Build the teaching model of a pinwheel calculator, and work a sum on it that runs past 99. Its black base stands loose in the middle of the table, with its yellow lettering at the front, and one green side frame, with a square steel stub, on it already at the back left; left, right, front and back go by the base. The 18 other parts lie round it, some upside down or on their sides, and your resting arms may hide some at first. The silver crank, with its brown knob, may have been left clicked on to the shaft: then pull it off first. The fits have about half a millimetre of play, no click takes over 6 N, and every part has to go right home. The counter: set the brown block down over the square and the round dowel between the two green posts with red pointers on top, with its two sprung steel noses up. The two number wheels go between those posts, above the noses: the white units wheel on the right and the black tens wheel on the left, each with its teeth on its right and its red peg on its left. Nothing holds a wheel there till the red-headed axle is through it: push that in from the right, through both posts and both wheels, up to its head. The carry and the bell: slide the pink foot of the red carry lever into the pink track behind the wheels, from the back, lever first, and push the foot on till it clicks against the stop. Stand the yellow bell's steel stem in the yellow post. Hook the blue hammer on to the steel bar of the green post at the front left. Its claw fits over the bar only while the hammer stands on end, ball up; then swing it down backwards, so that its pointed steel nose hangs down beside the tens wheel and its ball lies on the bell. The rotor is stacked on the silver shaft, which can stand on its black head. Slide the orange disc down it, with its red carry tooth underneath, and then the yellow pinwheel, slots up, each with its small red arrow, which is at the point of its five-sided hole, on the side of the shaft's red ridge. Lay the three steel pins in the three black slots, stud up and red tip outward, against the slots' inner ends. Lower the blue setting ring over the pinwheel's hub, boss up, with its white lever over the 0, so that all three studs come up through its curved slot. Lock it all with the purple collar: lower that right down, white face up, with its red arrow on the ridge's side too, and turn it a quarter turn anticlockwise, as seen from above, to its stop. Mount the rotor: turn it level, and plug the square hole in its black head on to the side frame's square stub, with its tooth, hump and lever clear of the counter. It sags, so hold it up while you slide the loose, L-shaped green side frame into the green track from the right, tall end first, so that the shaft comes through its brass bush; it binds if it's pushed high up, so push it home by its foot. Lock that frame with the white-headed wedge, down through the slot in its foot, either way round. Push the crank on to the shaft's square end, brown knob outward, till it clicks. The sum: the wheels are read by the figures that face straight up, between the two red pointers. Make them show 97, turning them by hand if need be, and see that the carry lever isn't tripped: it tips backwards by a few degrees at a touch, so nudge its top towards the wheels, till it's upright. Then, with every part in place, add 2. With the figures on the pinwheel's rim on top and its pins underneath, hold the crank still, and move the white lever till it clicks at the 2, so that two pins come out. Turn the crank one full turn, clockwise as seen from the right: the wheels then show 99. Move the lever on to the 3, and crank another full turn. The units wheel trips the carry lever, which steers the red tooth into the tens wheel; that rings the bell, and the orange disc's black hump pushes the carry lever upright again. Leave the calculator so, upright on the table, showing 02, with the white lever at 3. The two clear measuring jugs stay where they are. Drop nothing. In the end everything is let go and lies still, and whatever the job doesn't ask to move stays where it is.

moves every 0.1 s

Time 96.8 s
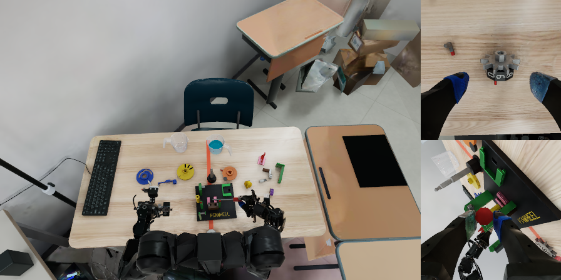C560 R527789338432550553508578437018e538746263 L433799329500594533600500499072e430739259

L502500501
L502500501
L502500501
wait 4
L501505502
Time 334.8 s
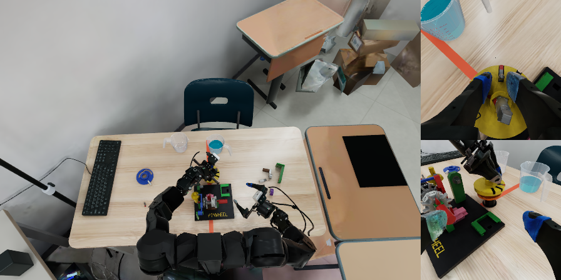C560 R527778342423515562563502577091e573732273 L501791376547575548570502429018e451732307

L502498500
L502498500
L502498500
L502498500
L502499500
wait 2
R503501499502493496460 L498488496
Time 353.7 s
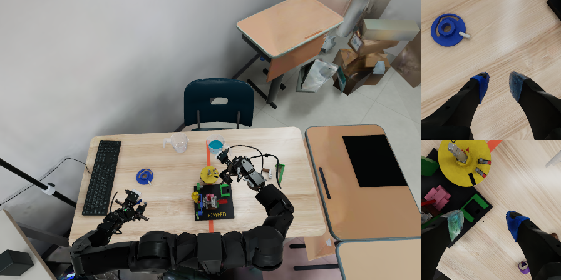C560 R515776362473593526568499573057e560728304 L420783331533574559587500451024e404703266

R514489489505504504540 L485515500
R512490488505503505528 L486516502499500502500
R519489484507505506512 L486522502499502502500
R531489480507508505500 L483528502498501501500
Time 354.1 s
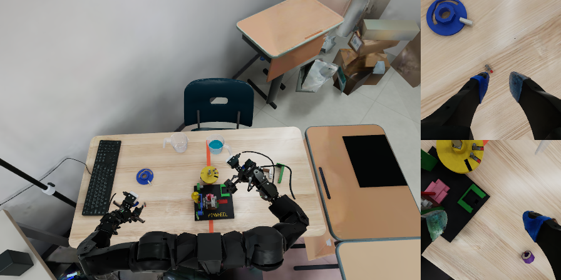C560 R523772356470588536574498567091e571727294 L415791331534576556586500448024e407711266

R517492488504504504500 L488517502
R514493488504504504500 L493515507500499501500
R521492484506506506500 L496519509500501502500
R531492479506508505500 L497524510499501501500
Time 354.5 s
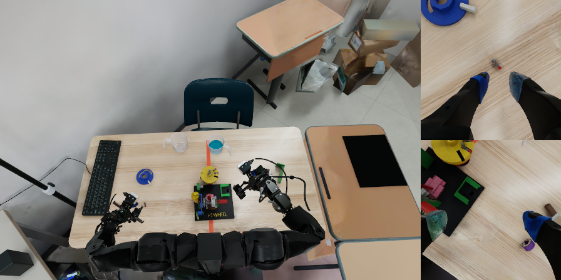C560 R532768350467583545580498561091e580721283 L413800332533577554585500447024e410719269

R518494487504505503500 L498514508
R515495488505504504500 L497503506
R517493487507506506500 L497498503
R523496484504506503500 L497499501
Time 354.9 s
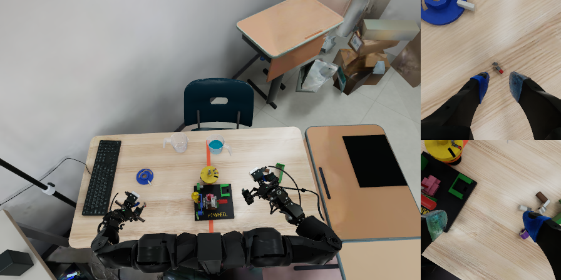C560 R540766345467577555585499553091e586711274 L413802334534577554585500447024e412723272

R515496488504504504500 L498499500
R512497490504504504500
R510498492503504503500 Le497495505
R508498493503503502500 Le497494505
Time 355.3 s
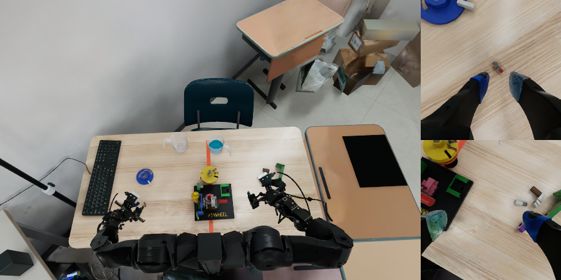C560 R545764342466571561588500548091e589699272 L413802333534577553585499447024e412722272

R506498495503503502500
R505498495502503502500 L499499502
R505498495501503503500
R505499495501502502500
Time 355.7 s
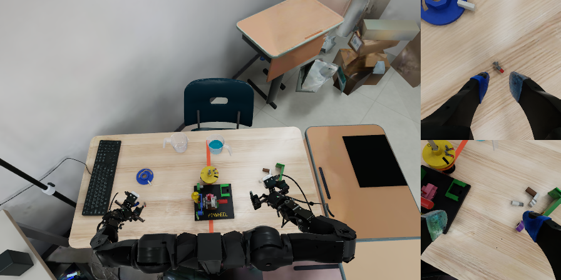C560 R547762341467567566590501544091e590691274 L413802334534577553585500447024e411722273

R505500494501502501500
R502501496
R500501497
hold
